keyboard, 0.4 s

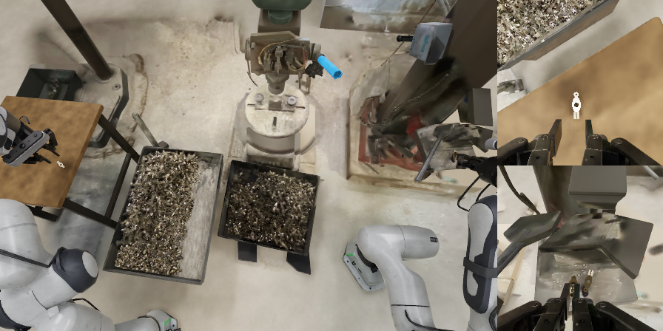R 632 780 371, 3 75 66, 100 1 -6, 7. L -703 803 411, 0 100 0, -62 0 -79, 30. Camera 1319, -3 91 41, 100 4 0

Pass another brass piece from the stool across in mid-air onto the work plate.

R> a2 f10 w6 x7 L> f12 s1 x1
